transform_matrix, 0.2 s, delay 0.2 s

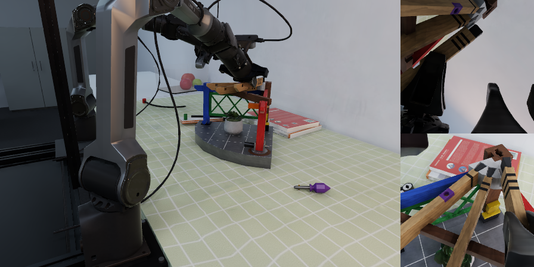R 452 -32 209, 75 34 -57, 42 -91 0, 9. L 444 48 288, 73 -57 -37, 63 38 68, 28. Camera -46 -676 337, 42 84 -34, 89 -45 0
right matrix: 0.517 0.419 0.746 0.452 0.241 -0.908 0.343 -0.032 0.821 0.002 -0.571 0.209; gripper: 0.009
left matrix: 0.248 0.633 0.734 0.444 0.727 0.380 -0.573 0.048 -0.641 0.675 -0.366 0.288; gripper: 0.028

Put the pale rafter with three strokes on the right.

right matrix: 0.518 0.420 0.745 0.452 0.241 -0.907 0.344 -0.032 0.821 0.001 -0.571 0.202; gripper: 0.000
left matrix: 0.249 0.632 0.733 0.444 0.727 0.378 -0.573 0.048 -0.640 0.676 -0.365 0.288; gripper: 0.029
